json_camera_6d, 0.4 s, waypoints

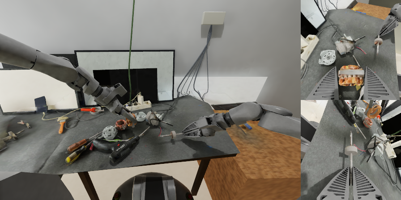R 198 192 700, -59 44 68, -14 -88 45, 7. L -105 98 703, 54 56 63, 46 43 -78, 79. Base. Camera 563, 1 -87 -49
{"right": {"position": [0.198, 0.192, 0.700], "rotation": [-0.796, -0.173, -0.580, -0.138, -0.882, 0.452], "gripper": 0.007}, "left": {"position": [-0.105, 0.098, 0.703], "rotation": [0.702, -0.712, 0.025, 0.463, 0.429, -0.776], "gripper": 0.079}, "base": [0.000, 0.000, 0.000]}

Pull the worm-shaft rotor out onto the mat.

{"right": {"position": [0.213, 0.221, 0.707], "rotation": [-0.800, -0.168, -0.577, -0.140, -0.882, 0.451], "gripper": 0.000}, "left": {"position": [-0.108, 0.102, 0.712], "rotation": [0.578, -0.793, 0.195, 0.688, 0.344, -0.639], "gripper": 0.038}, "base": [0.000, 0.000, 0.000]}
